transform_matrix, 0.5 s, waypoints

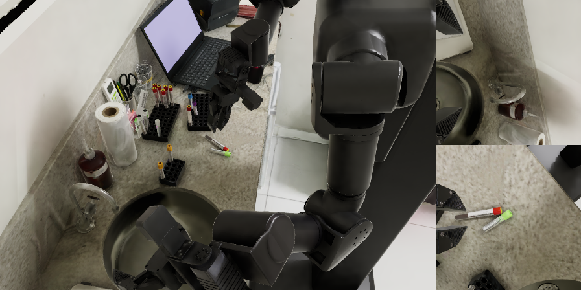R 308 -101 75, 20 13 -97, 63 74 23, 23. L 376 442 241, 76 -31 -58, -38 -92 -1, 103. Camera 145 741 932, 12 -66 -74, -98 -18 0
right matrix: -0.751 0.629 0.200 0.308 0.657 0.744 0.126 -0.101 -0.070 0.226 -0.972 0.075; gripper: 0.023
left matrix: 0.532 -0.382 0.756 0.376 -0.228 -0.924 -0.307 0.442 0.815 -0.009 -0.579 0.241; gripper: 0.103

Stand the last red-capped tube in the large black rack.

right matrix: -0.843 0.519 0.140 0.312 0.511 0.855 -0.092 -0.093 -0.168 -0.006 -0.986 0.073; gripper: 0.024
